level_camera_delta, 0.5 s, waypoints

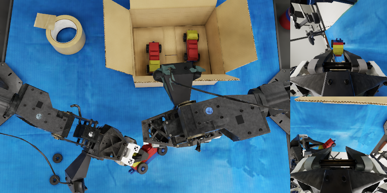R 84 580 43, 3 100 -2, 100 -3 8, 49. L 2 645 -2, 75 60 -28, -53 80 30, 31. Camera 789, 2 98 21, 100 -2 0

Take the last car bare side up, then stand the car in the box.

R503504499498588501501 L502497500579511549486
